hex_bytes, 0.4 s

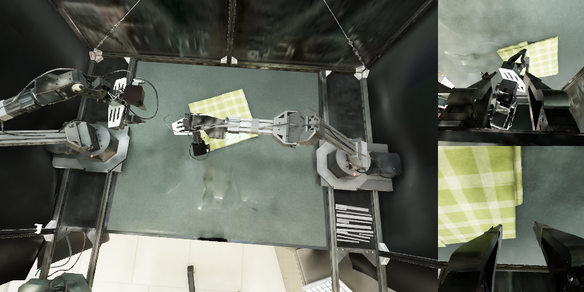R -96 909 361, -12 94 33, -97 -3 -25, 35. L -241 734 320, 53 85 -4, 7 1 100, 37. Camera 968, 1 96 28, 100 -1 0

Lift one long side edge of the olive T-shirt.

8A17CF81980080080056F8008008008008008004E5
